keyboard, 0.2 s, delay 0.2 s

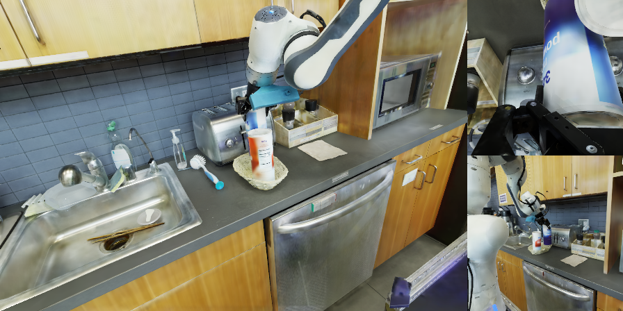R 44 222 775, -14 83 55, -97 1 -25, 75. Camera 435, -6 42 90, 99 14 0

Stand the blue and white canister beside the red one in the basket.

> a4 f1 s3 e1 x41
